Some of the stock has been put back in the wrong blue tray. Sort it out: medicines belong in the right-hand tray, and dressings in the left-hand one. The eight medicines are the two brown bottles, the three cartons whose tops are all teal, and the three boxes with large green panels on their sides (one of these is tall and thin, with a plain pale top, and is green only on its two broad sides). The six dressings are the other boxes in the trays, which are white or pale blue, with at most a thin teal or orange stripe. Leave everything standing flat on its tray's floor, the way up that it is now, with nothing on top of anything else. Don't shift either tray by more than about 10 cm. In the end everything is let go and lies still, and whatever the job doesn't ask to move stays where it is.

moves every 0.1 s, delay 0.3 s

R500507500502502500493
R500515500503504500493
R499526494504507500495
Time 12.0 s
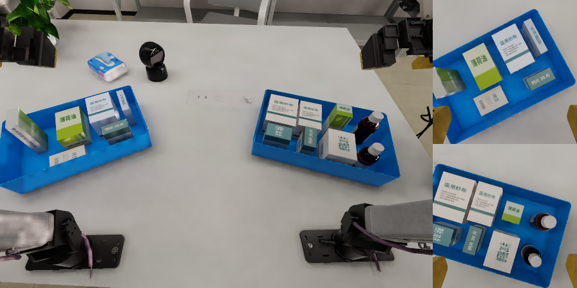C555 R588563342501588547600499502095 L410562339498587550600502500094

R499529491505510500500
R498523493506509500500
R498523494506509500500
R499526494505510500500
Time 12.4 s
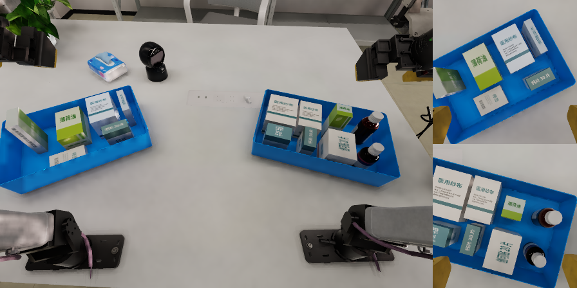C555 R588572340502589546600499498089 L410562339498587550600502500094

R498533490504511501500
R499520495504509500500
R499519495504509500500
R499521495504510500500
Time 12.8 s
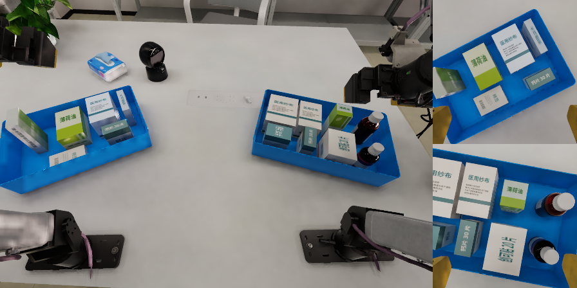C555 R587583336505589546599500490089 L410562339498587550600502500094

R498531489502510501500
R499523491502509501500
R500518494503508500500
R500515497503507500500
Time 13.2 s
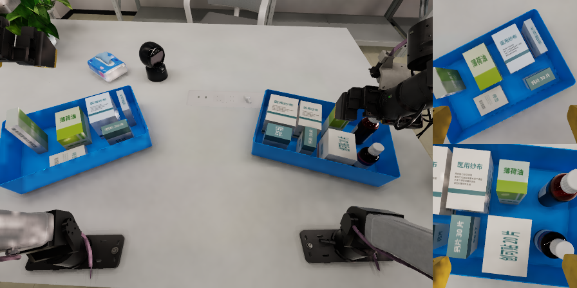C555 R586593332508589546598500482089 L410562339498587550600502500094

R500516495502506500500
R500514495502505500500
R500509497502504500500
R500507498502503500500
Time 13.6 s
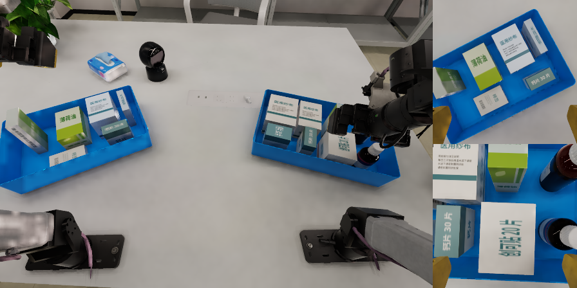C555 R585601328511589544597501476089 L410562339498587550600502500094

R500506499
R500506498500502499500
R500506497
R500506497
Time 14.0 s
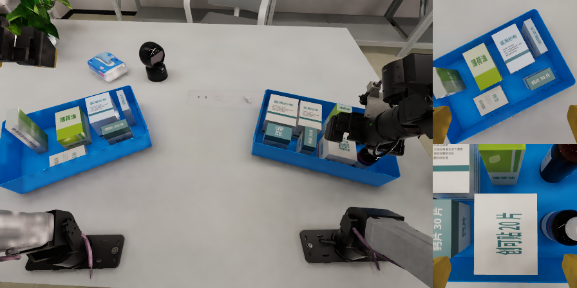C555 R585605327512589544596501472089 L410562339498587550600502500094

R500507496500502500500
R500503497
hold
hold
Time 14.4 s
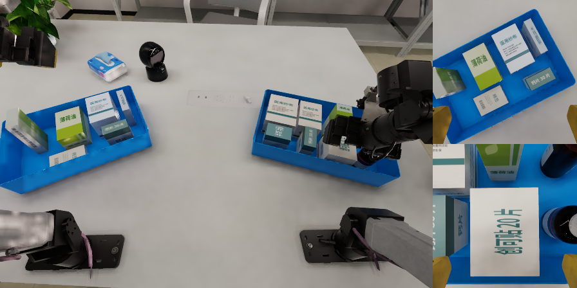C555 R585608326512590543596501472089 L410562339498587550600502500094

hold
R500505505503500499500
R501511510506500499500
R501518509505500499500
R501520506504500499500
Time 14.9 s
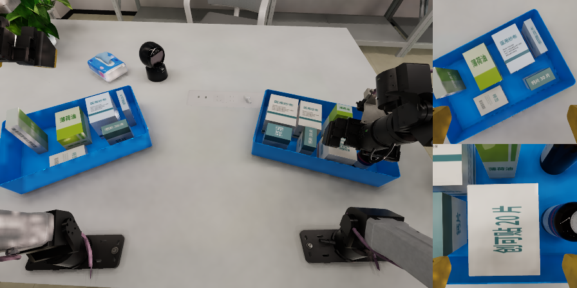C555 R585609326512590543596501471089 L410562339498587550600502500094

R501517505503500499500
R501515504
R500511503
R500508502501500499500
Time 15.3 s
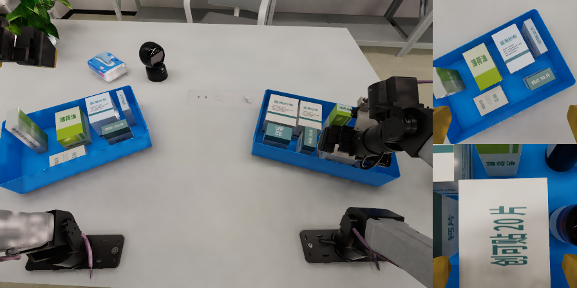C555 R585616326513589544596501471089 L410562339498587550600502500094

R500504501
hold
R500501500500500499460
R499501500500500500460
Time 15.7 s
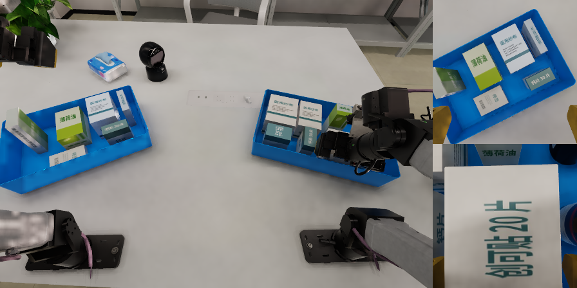C555 R585620326513589545596501471089 L410562339498587550600502500094

R499501500500500500460
R500501500500501500460
R499493495497500500460
R499486490495500500460
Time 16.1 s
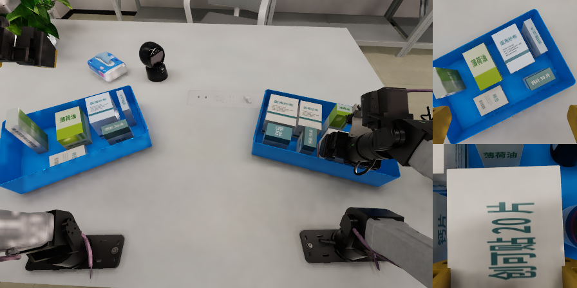C555 R585620326513588545596501471064 L410562339498587550600502500094

R499471488494500500490
R500458490495500500490
R499460490495500500490
R498461491496500500490 L501503501500499500495
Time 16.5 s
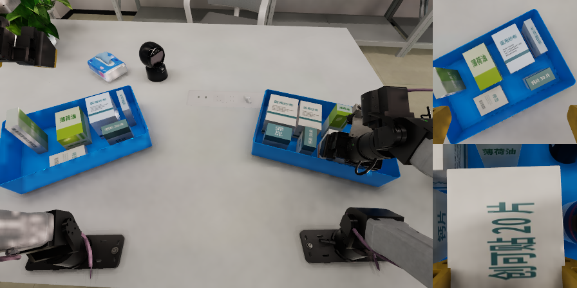C555 R585618325513589543596500471064 L410562339498587550600502500094

R498462491496500500490 L502505502500498500495
R497458494496500499490 L503507504
R499468495 L503504504
R486477499498500499490 L503506505501496500500
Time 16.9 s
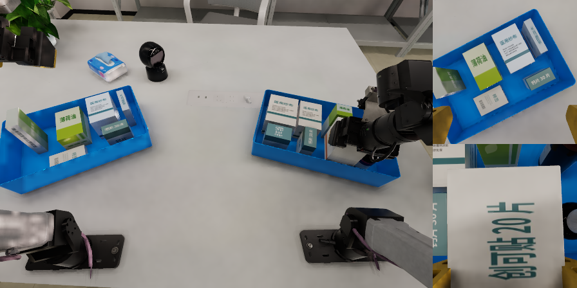C555 R584605325513589543596500471064 L410562339498587549600502500091

R475485501499500499490 L505510505500494500500
R465483506 L507513505499493500500
R464484509503504500490 L507514504499492500500
R466488510503507499490 L506514505499491500500
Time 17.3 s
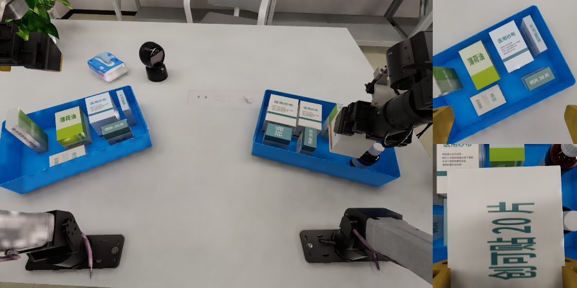C555 R581596326512590542596499473064 L411565340498588547600501501090

R466493509503507499490 L505516505499490500500
R479494507503508499490 L503510504500492500500
R478493507503507500490 L503511504500492500500
R474492508504507500490 L504513505500491500500
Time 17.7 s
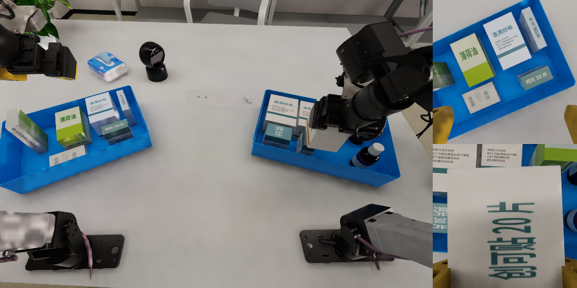C555 R566594328510590543598499479064 L415571341496590543600501506090

R463492510503504499490 L507518505498491500500
R476493508503505499490 L504513504499493500500
R477494508503505499490 L503513505499492500500
R474493508503505499490 L503515505499491500500
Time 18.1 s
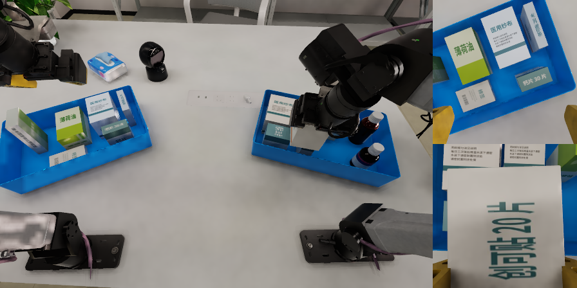C555 R556594330511590543597499477064 L417576342494591541599501512090

R463493509503503498490 L507520505497491500500
R460495509502503498490 L507522505497491499500
R462496508502503498490 L507522506497490499500
R464496508502503498490 L506521505497490500500
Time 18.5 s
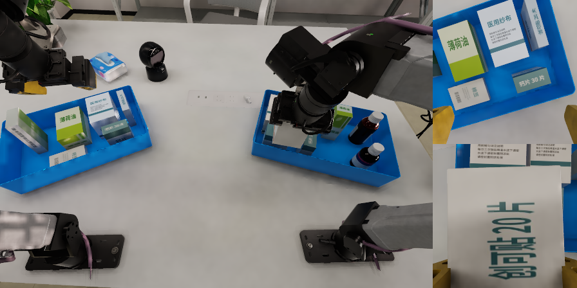C555 R545594332511589543597499477064 L419580342493592538599501517090

R464496508502503497490 L507521506497490500500
R464496508502503497490 L506521505497490500500
R463497508501503497490 L506522505497490500500
R479497505501503497490 L503515503498492500500
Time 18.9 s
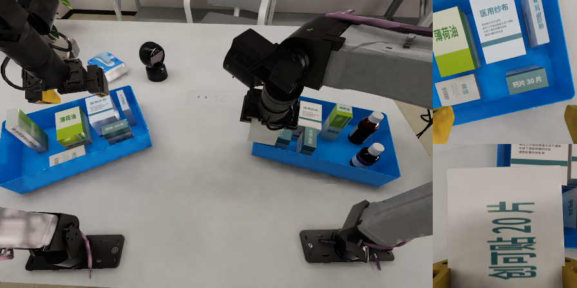C555 R529595334510589544597500477064 L422587343491594533597501524090

R480501505502502497490 L504515503498492500500
R478504505502502496490 L504515503498492500500
R467506508502501497490 L506520503497492500500
R473505507502501497490 L504517502497493501500
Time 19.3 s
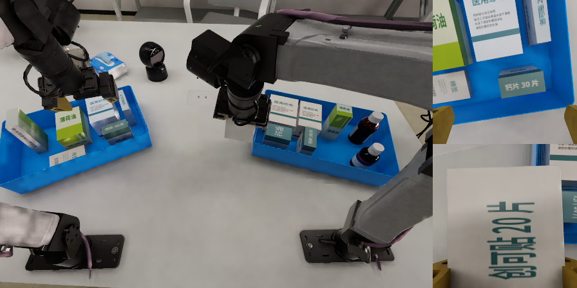C555 R516596337510589544597501477064 L425593344490595529595500530090

R477510507502501498490 L503517502498493501500
R477514508503501498490 L504517503498493501500
R472518509503501499490 L504520502498493500500
R475516508503501499490 L503518502498494500500
